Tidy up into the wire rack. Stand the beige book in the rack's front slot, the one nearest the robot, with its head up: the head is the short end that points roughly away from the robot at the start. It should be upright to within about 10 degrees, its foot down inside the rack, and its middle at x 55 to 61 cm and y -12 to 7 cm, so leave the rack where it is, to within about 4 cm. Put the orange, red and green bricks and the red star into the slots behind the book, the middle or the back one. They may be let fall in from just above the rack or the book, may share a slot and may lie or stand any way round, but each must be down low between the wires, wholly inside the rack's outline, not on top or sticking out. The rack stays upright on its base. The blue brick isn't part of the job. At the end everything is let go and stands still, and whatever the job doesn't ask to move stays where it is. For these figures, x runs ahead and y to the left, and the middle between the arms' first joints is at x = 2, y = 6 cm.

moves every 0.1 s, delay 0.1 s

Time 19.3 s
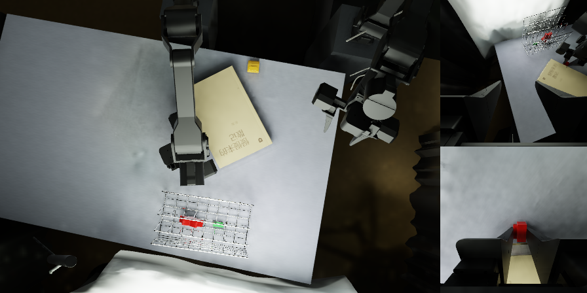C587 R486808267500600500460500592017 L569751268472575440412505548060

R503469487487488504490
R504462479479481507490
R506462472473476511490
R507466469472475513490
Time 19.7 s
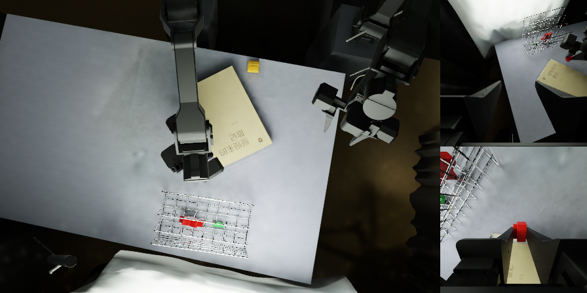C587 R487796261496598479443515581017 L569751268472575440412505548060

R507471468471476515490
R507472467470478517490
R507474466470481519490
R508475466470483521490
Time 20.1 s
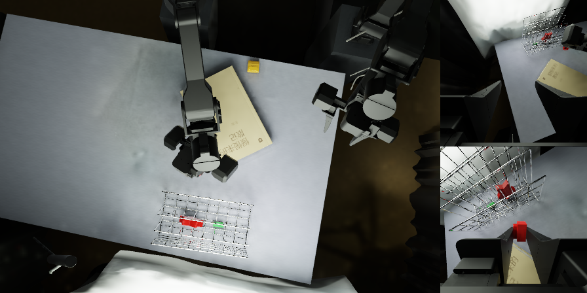C587 R490785248492580440417527548017 L569751268472575440412505548060

R508475463469486522490
R509476461469489523490
R510477456471493522490
R511479453472496522490
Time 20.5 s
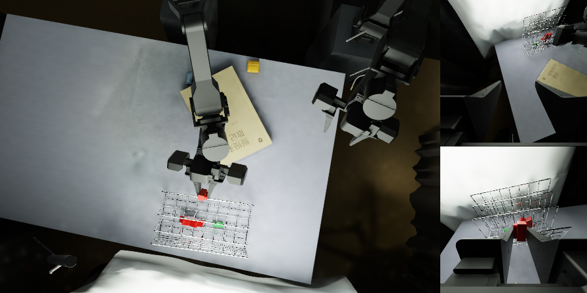C587 R494776232488544411403514520017 L569751268472575440412505548060

R510488452482499514490
R510496454491500507490
R507505469
R503512483
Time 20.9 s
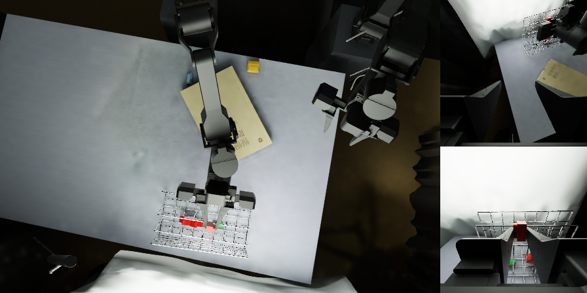C587 R498773213485522403401501515017 L569751268472575440412505548060

R501510494
R500503498
hold
hold
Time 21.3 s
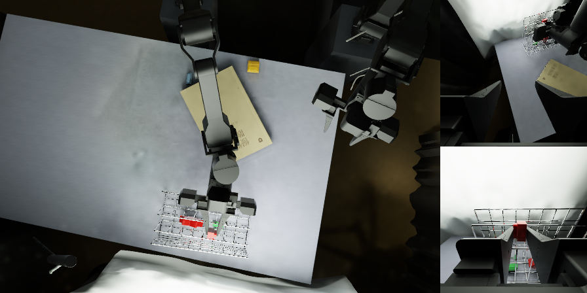C587 R498776211485521403401500515017 L569751268472575440412505548060

hold
R501499499500500499521
R500500500500500500521
R499499500500500500520
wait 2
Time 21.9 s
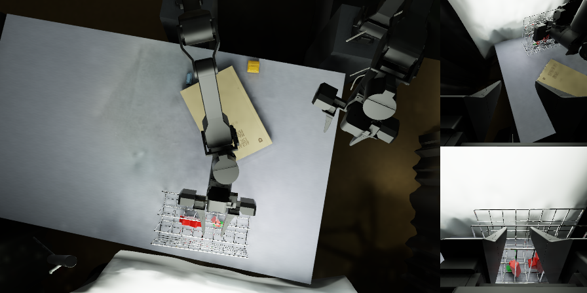C587 R498776211485521403401501515039 L569751268472575440412505548060

hold
hold
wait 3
R503497510
R505493520501499500500
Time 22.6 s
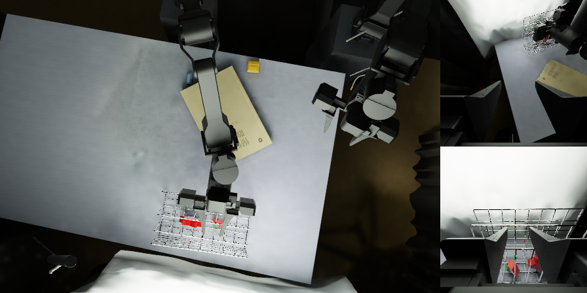C587 R498776211485521403401500515037 L569751268472575440412505548060

R510494540508496497500
R514498555515494494500
R517504564521494491520
R518509565524495491520
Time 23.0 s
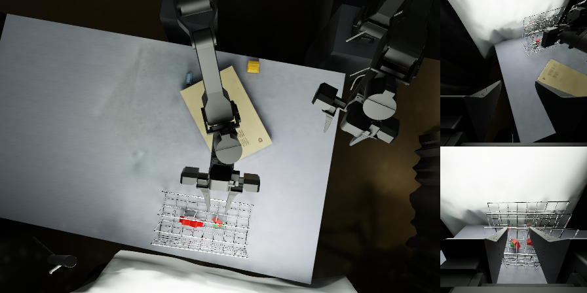C587 R502773228492535407401504511043 L569751268472575440412505548060

R518511565528496490509
R517513565530497490500
R518515565532499491500
R518514564532501493500
